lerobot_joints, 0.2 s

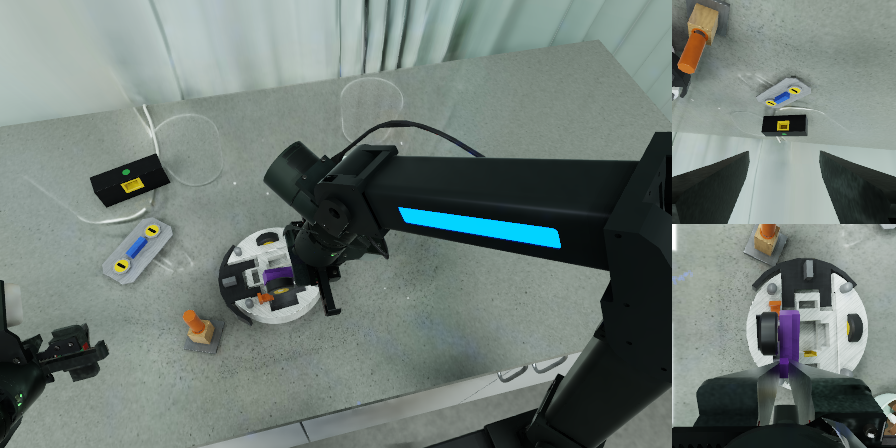R joints 36 101 68 -38 -7 127, 295 -8 152, 15 29 -95, 99 -1 15, 8. L joints 19 48 26 -24 19 11, 257 287 203, 70 -8 -71, 3 100 -8, 54. Camera 28 15 713, 50 -15 -85, -26 -96 1
{"right_j1.pos": 35.7, "right_j2.pos": 100.8, "right_j3.pos": 67.7, "right_j4.pos": -38.4, "right_j5.pos": -7.0, "right_j6.pos": 126.7, "right_grip.pos": 9, "left_j1.pos": 19.2, "left_j2.pos": 47.5, "left_j3.pos": 26.1, "left_j4.pos": -24.2, "left_j5.pos": 19.1, "left_j6.pos": 11.2, "left_grip.pos": 65}

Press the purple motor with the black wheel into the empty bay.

{"right_j1.pos": 36.4, "right_j2.pos": 101.1, "right_j3.pos": 64.0, "right_j4.pos": -34.5, "right_j5.pos": -5.5, "right_j6.pos": 124.3, "right_grip.pos": 0, "left_j1.pos": 25.1, "left_j2.pos": 46.1, "left_j3.pos": 27.7, "left_j4.pos": -28.5, "left_j5.pos": 22.4, "left_j6.pos": 21.5, "left_grip.pos": 65}
